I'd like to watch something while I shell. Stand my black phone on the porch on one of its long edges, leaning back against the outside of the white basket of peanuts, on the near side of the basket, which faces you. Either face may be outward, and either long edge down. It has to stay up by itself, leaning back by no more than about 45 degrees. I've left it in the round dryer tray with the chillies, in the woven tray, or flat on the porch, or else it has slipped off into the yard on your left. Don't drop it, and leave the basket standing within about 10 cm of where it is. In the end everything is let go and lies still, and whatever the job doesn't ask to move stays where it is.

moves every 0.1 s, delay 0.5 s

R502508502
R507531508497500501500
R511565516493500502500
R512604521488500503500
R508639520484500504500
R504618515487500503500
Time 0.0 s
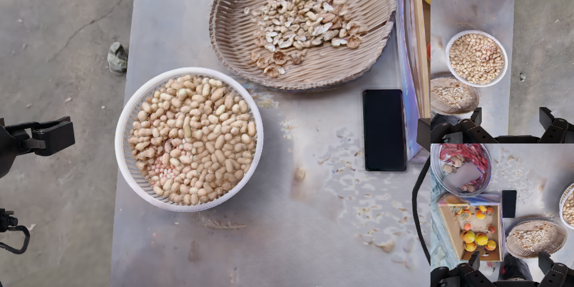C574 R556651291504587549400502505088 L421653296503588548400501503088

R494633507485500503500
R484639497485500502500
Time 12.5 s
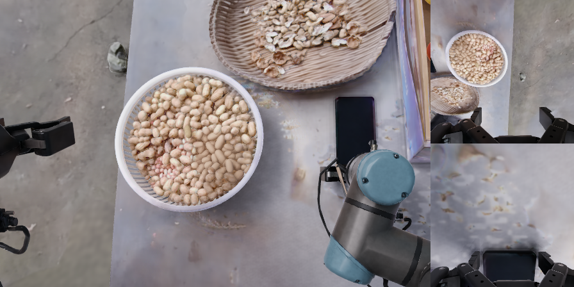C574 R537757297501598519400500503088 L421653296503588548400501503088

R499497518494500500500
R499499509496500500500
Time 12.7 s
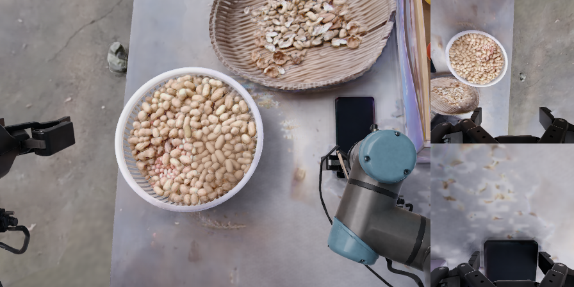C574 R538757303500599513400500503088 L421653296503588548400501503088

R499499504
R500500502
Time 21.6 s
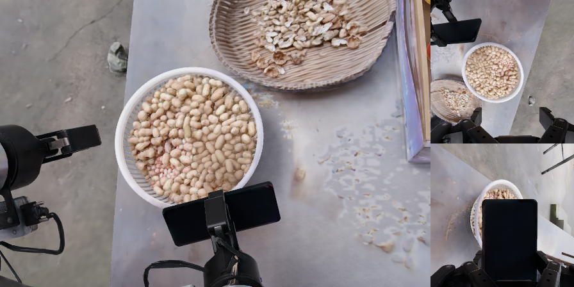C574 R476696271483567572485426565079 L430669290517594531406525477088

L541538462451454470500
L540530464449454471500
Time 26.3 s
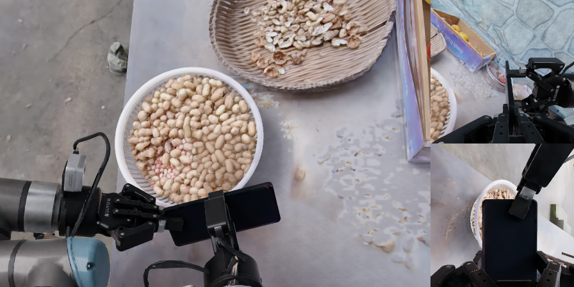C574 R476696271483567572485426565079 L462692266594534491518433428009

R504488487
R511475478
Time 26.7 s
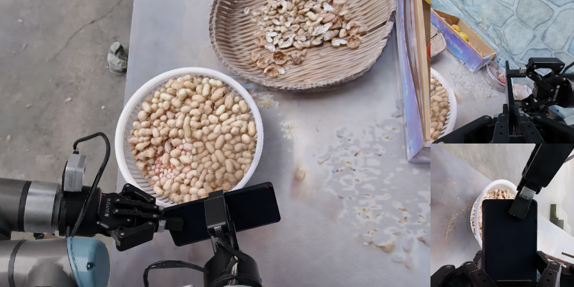C574 R476696271483567572485426565088 L462692266594534491518433428009

R530450468
R525460475
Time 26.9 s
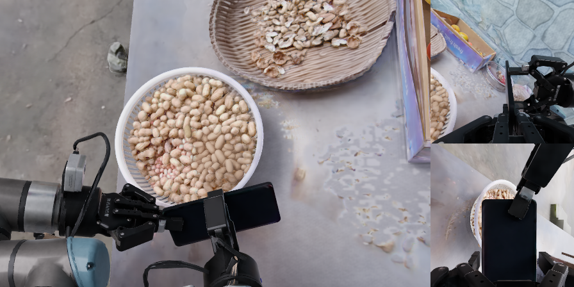C574 R476695270483567572485426565088 L462692266594534491518433428009

R518473483
R510485489
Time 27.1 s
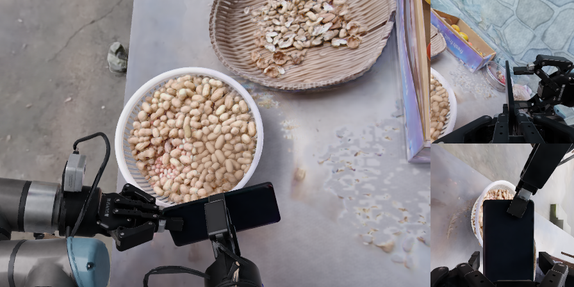C574 R478692268483567572485426565088 L462692266594534491518433428009

R505493494
R502497497
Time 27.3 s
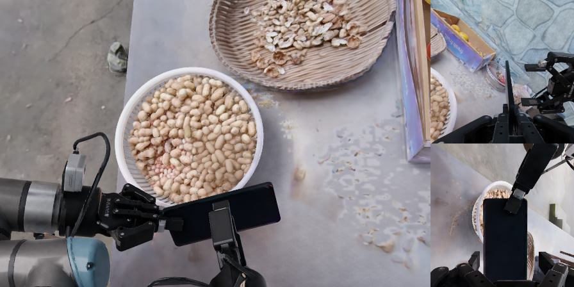C574 R481686264483567572485426565088 L462692266594534491518433428009

R501498499
hold
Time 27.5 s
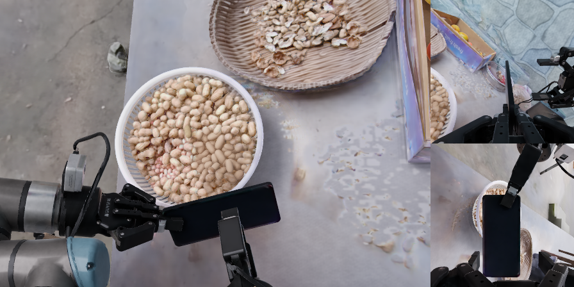C574 R484681261483567572485426565088 L462692266594534491518433428009

hold
hold
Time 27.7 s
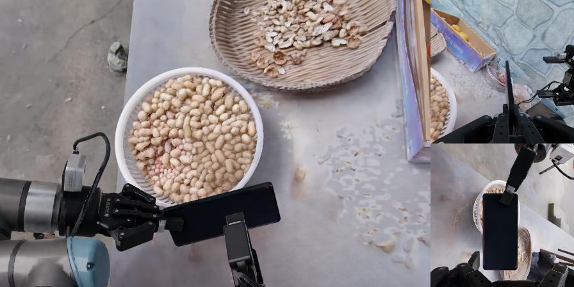C574 R485680260483567572485426565088 L462692266594534491518433428009

hold
hold
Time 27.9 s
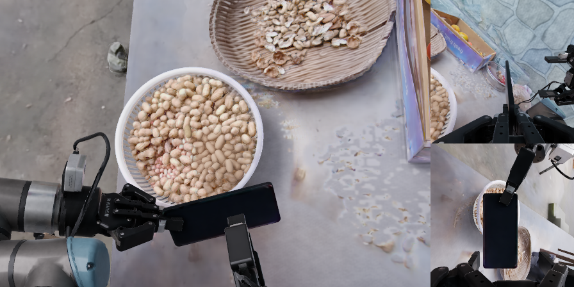C574 R485679260483567572485426565088 L462692266594534491518433428009

L499503501
L497511503503500500492
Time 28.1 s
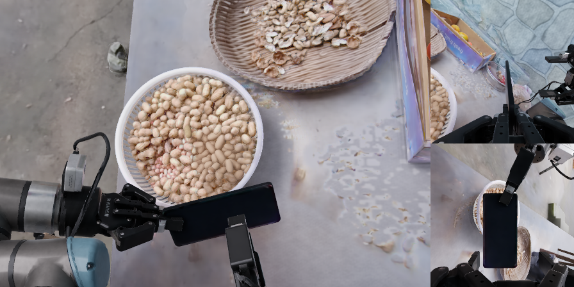C574 R485679260483567572485426565088 L462692266594534491518433428009

L493524507506500500492
L488539510510499501492
L484553511513499501492
L480565510516499502492
L477574506519499503492
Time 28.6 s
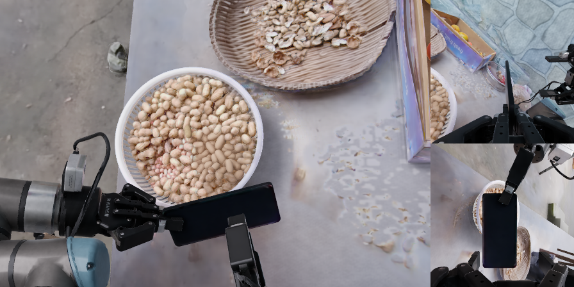C574 R485679260483567572485426565088 L462692266594534491518433428009

L475579500521500503492
L474580494522500504492
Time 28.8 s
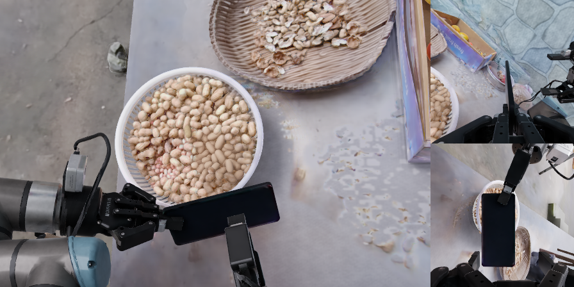C574 R485679260483567572485426565088 L461697268594535493518436425009

L475577488522500504492
L477571483521500505492
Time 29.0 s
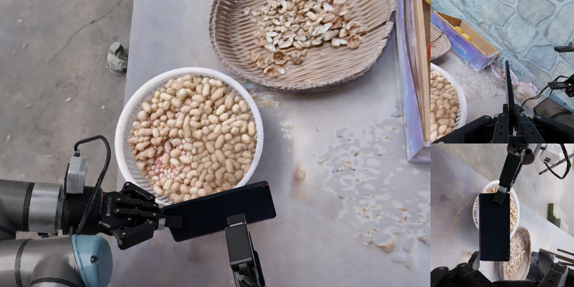C574 R485679260483567572485426565088 L459704269593536495519441421009

L480562480519500505492
L483552479517500505492
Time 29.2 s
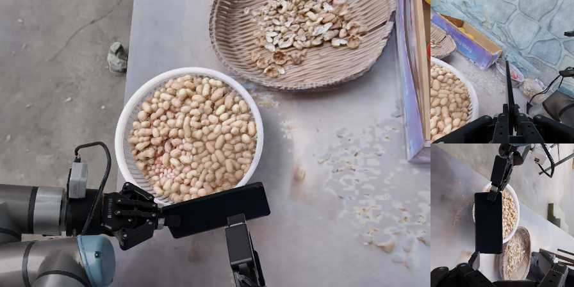C574 R485679260483567572485426565088 L457711270593537498519446418009

L486541481514500504492
L490529485511500503492
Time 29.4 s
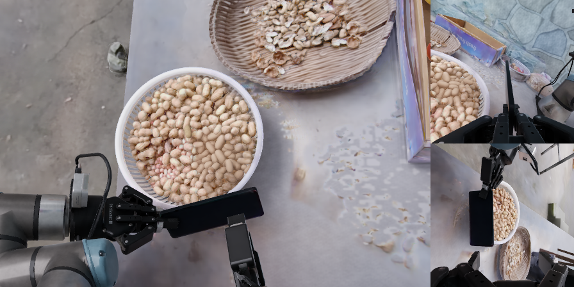C574 R485679260483567572485426565088 L453721269592539501520455413009

L494518490507500502492
L496510494504500501492
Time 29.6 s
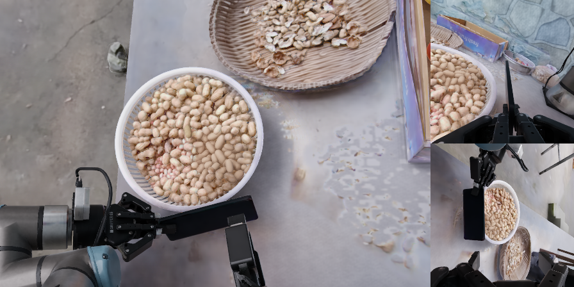C574 R485679260483567572485426565088 L451730267591540505521463410009

L498505497
L499503498
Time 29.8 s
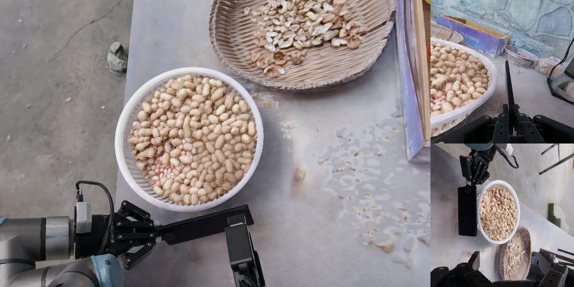C574 R485679260483567572485426565088 L449736264590542507522469407009

L499502499
hold
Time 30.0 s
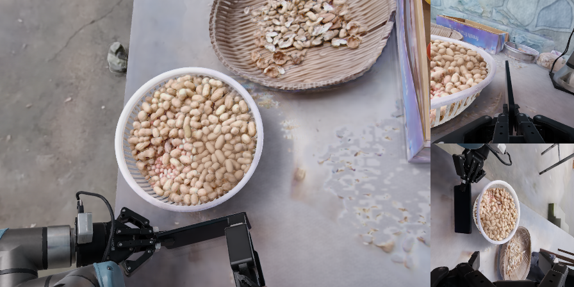C574 R485679260483567572485426565088 L448739262590543509522474406009

hold
hold
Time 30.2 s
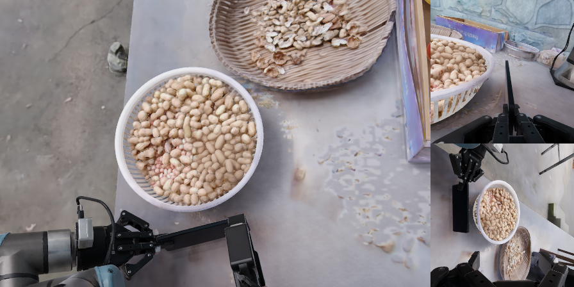C574 R485679260483567572485426565088 L448740262590543510522475406009

hold
hold
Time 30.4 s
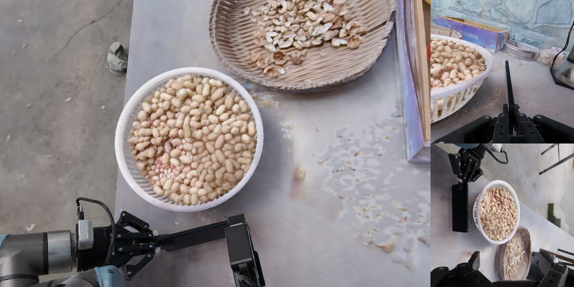C574 R485679260483567572485426565088 L447740262590543510522476406009

L498502510
L494509528
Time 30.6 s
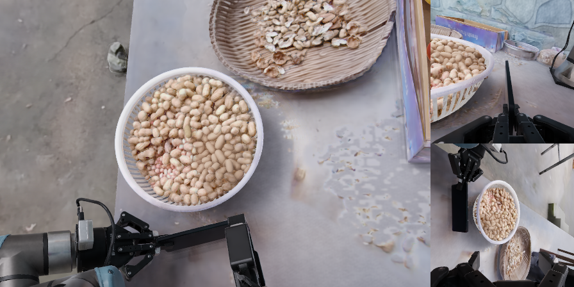C574 R485679260483567572485426565088 L447740261590543510522475406009

L492512537
L493511533
L495508524
L498505514
L499502508
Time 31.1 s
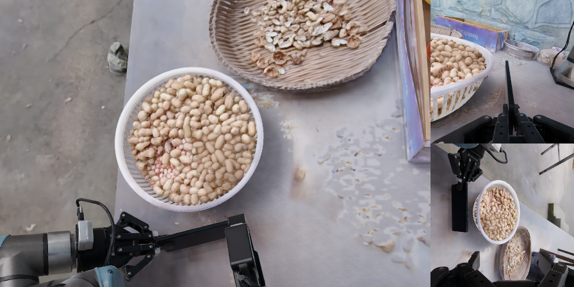C574 R485679260483567572485426565088 L447741262590543510522475406009

L500501504
L500500503
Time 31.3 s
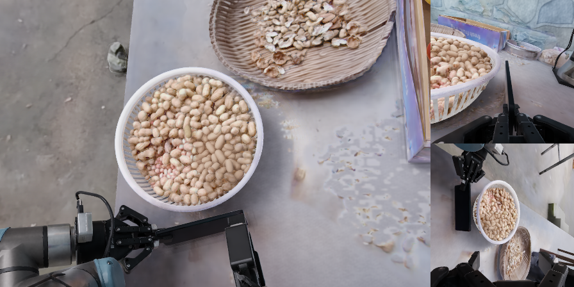C574 R485679260483567572485426565088 L446743268590543510522475406009

hold
hold
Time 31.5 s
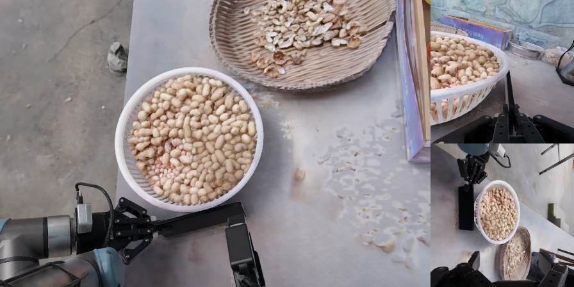C574 R485679260483567572485426565088 L445743270590543510522475406009

hold
hold
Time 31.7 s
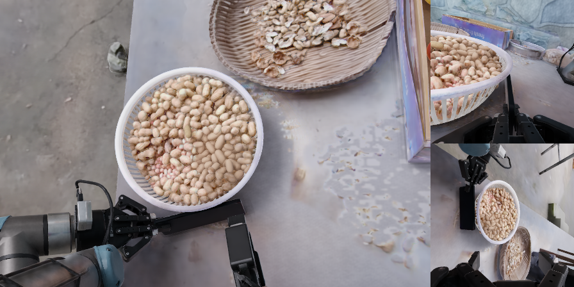C574 R485679260483567572485426565088 L445744270590543510522475406009

L501501499
L501502499
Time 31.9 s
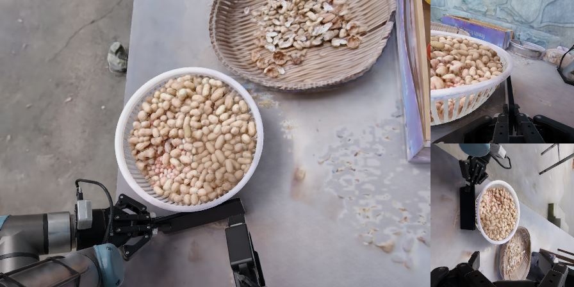C574 R485679260483567572485426565088 L445744271590543510522475406009

L500503499
L500504499
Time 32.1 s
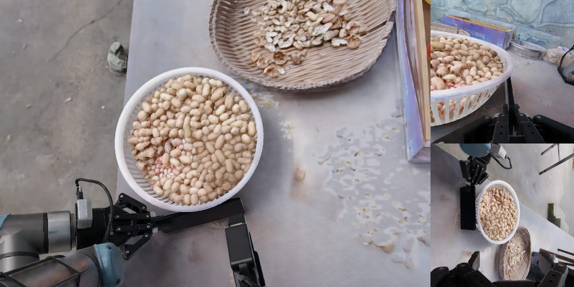C574 R485679260483567572485426565088 L445744271590543510522476406009

L500504500
L500504500
L500504500
L500504500
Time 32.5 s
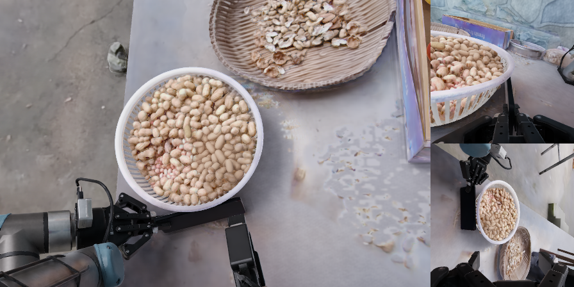C574 R485679260483567572485426565088 L445744271590543510522476406009

L500504500
L500500500
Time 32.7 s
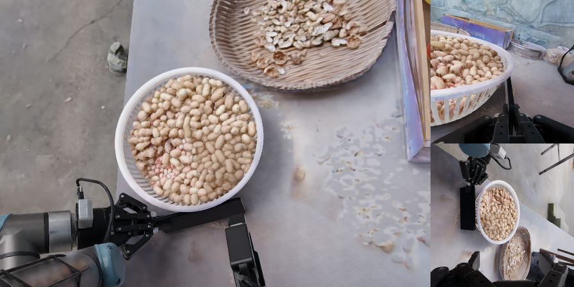C574 R485679260483567572485426565088 L445744271590543510522475406009

hold
L500499500
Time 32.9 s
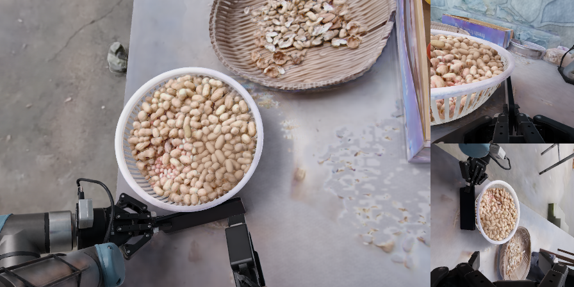C574 R485679260483567572485426565088 L445745271590543510522476406009

L499498500
L499498500
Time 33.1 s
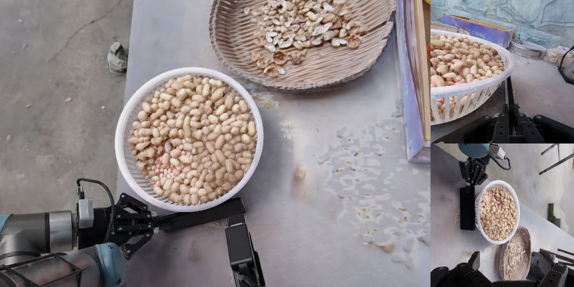C574 R485679260483567572485426565088 L445745271590543510522476406009

L499498500
hold
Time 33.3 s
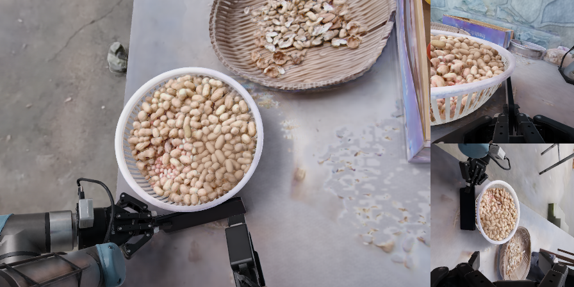C574 R485679260483567572485426565088 L445745271590543510522476406009

hold
hold
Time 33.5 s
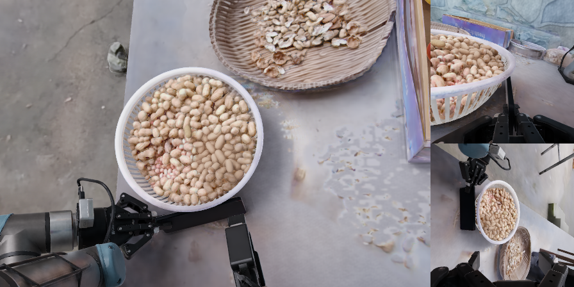C574 R485679260483567572485426565088 L445745271590543510522475406009

hold
hold
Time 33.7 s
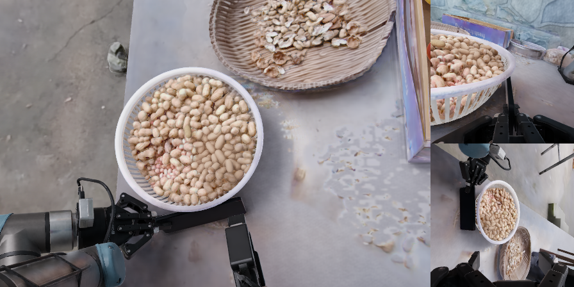C574 R485679260483567572485426565088 L445744271590543510522475406009

L500501502498500499492
L500501502496500499492
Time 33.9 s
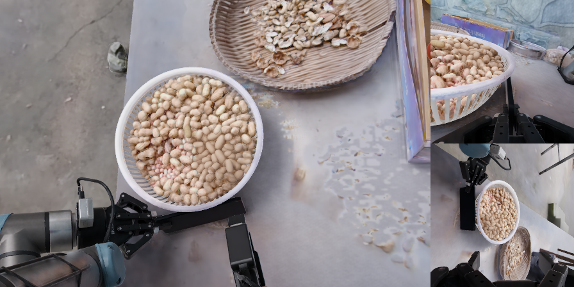C574 R485679260483567572485426565088 L445744271590543510522475406009

L500501503494500498492
L500501503493500498492
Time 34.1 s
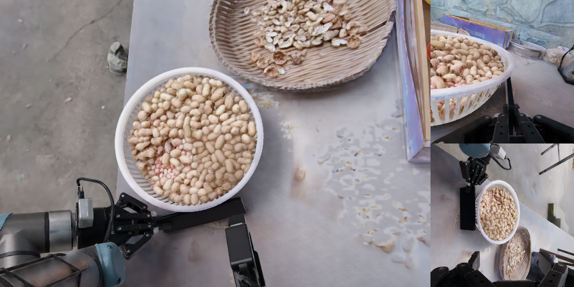C574 R485679260483567572485426565088 L445744271590543510522475406009

L500501502494500498518
L500500502496500499518
L500500501498500499518
L500500501499500500518
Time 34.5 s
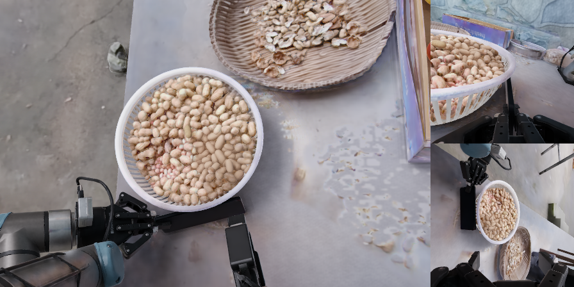C574 R485679260483567572485426565088 L445744272590543509522474406009

L500500500500500500513
L500500500
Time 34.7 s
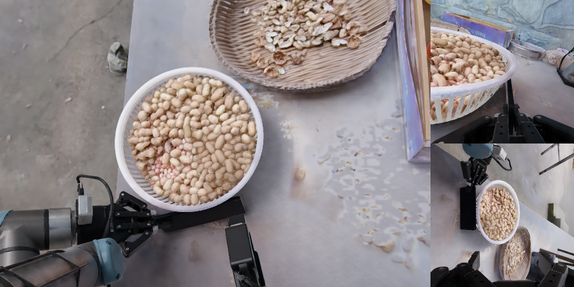C574 R485679260483567572485426565088 L445744272590542508522470407009

L495496500
L490493500
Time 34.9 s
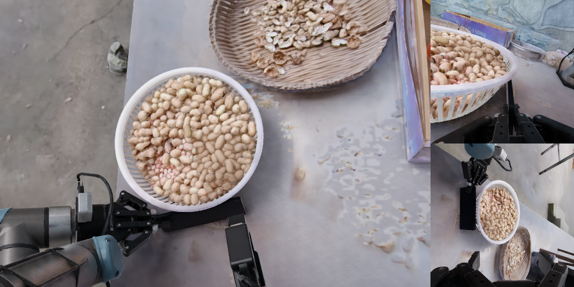C574 R485679260483567572485426565088 L445744272591542507521469407014

L481487500
L474482500
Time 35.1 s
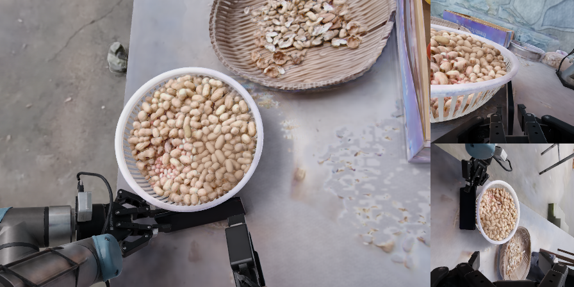C574 R485679260483567572485426565088 L445744272591542507521469407027

L470470499
L468459497
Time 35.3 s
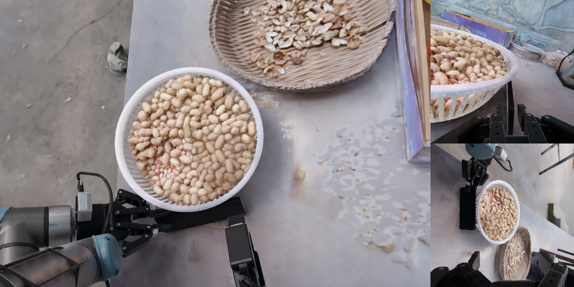C574 R485679260483567572485426565088 L445744272591542507521469407027

L470444495500500500540
L473433492500500500540
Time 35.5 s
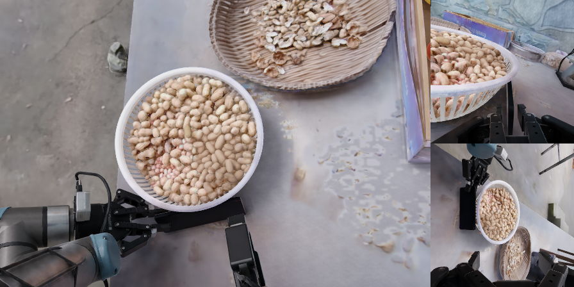C574 R485679260483567572485426565088 L443743272591542507522469407027

L476424491500500500540
L478420490500500500540
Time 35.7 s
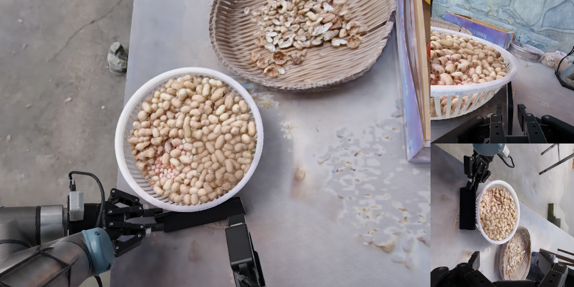C574 R485679260483567572485426565088 L439740272591542507522469407027

L484437491500500500540
L490457493500500500537
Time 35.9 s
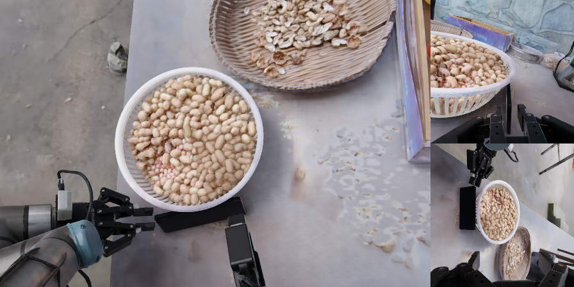C574 R485679260483567572485426565088 L436736272591542507522469407027

L494475495500500500524
L497488498500500500521
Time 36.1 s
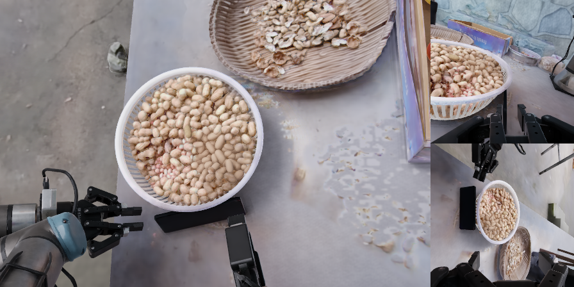C574 R485679260483567572485426565088 L433728271591542507522469407037

L499495499500500500515
L499498500500500500505
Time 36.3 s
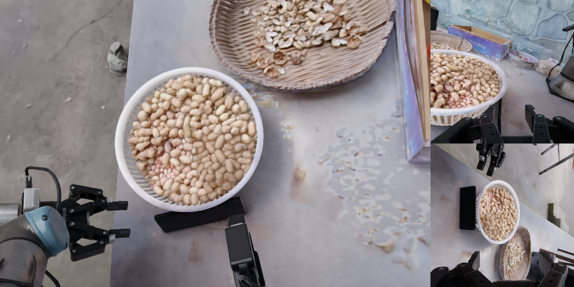C574 R485679260483567572485426565088 L430718270591542507522469407065

hold
hold
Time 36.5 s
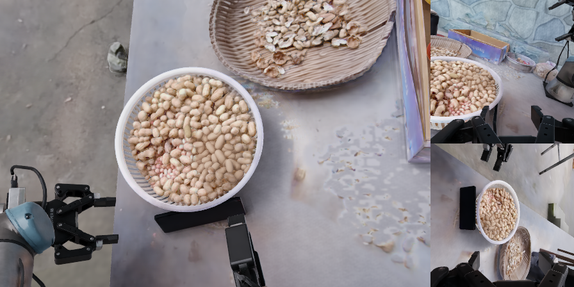C574 R485679260483567572485426565088 L429713269591542507522469407073

hold
hold
